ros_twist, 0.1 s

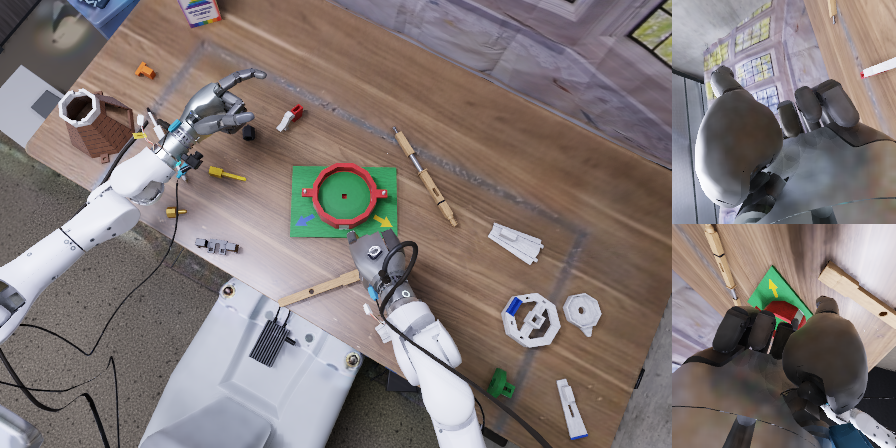R 459 -120 90, 13 3 -99, -80 -59 -12, 44, tips -39 -141 238, -39 -196 240, -13 -152 139, 9 -147 136, 26 -157 126. L 605 194 221, 41 -89 20, 88 32 -34, 95, tips -47 106 241, -49 218 239, -12 144 142, 9 141 144, 23 151 131. Camera 318 -134 956, 20 11 -97, 48 -88 0

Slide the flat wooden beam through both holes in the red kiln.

right_twist: {linear: {x: -0.060, y: 0.028, z: -0.015}, angular: {x: -0.43, y: -0.19, z: 0.31}}
right_gripper: {position: 0.043}
right_thumb: {thumb_x: 0.000, thumb_y: 0.000, thumb_z: 0.000}
right_index: {index_x: 0.000, index_y: 0.000, index_z: 0.000}
right_middle: {middle_x: 0.000, middle_y: 0.000, middle_z: 0.000}
right_ring: {ring_x: 0.000, ring_y: 0.000, ring_z: 0.000}
right_little: {little_x: 0.000, little_y: 0.000, little_z: 0.000}
left_twist: {linear: {x: 0.000, y: 0.000, z: 0.000}, angular: {x: 0.00, y: 0.00, z: 0.00}}
left_gripper: {position: 0.095}
left_thumb: {thumb_x: 0.000, thumb_y: 0.000, thumb_z: 0.000}
left_index: {index_x: 0.000, index_y: 0.000, index_z: 0.000}
left_middle: {middle_x: 0.000, middle_y: 0.000, middle_z: 0.000}
left_ring: {ring_x: 0.000, ring_y: 0.000, ring_z: 0.000}
left_little: {little_x: 0.000, little_y: 0.000, little_z: 0.000}
